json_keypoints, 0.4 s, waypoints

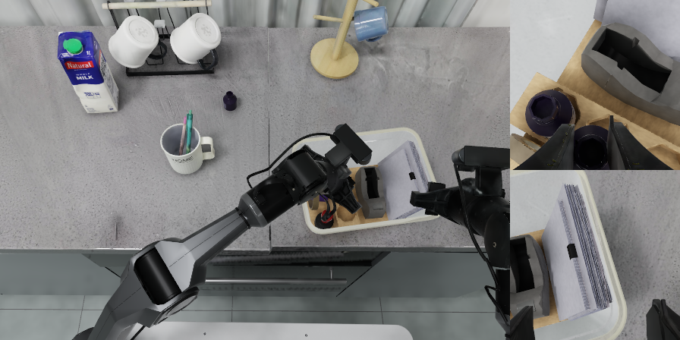R 269 -321 222, 61 -6 -79, -8 -100 1, 60. L 336 -163 118, 36 -46 -81, -80 -60 -1, 17. Camera -3 8 849, 44 0 -90, 1 -100 1
{"right": {"points": [195.2, -314.2, 316.1, 272.2, -281.7, 221.2, 265.7, -361.0, 222.1]}, "left": {"points": [292.7, -107.4, 215.1, 321.4, -174.3, 117.9, 351.1, -152.0, 118.4]}}

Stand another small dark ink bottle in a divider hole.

{"right": {"points": [195.2, -314.1, 316.0, 272.2, -281.9, 221.2, 265.6, -360.4, 221.9]}, "left": {"points": [289.1, -111.3, 216.7, 324.3, -177.1, 122.2, 340.5, -165.3, 122.1]}}
